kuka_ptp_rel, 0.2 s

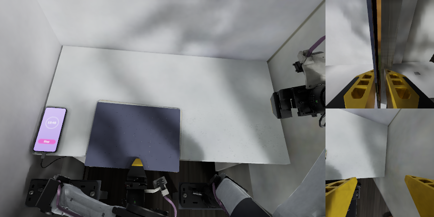R joints -35 71 90 -80 0 -45, 211 -379 296, 40 -28 -87, 10 -93 34, 94. L joints -107 146 57 -81 -73 -81, 99 12 0, 100 0 -5, -5 -1 -100, 14. Camera -8 -7 695, 41 -8 -91, 2 -100 10

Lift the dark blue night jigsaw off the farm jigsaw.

L: PTP_REL {A1 -2.40, A2 0.26, A3 0.88, A4 -1.26, A5 2.38, A6 -0.82}
L: GRIP(13.1)
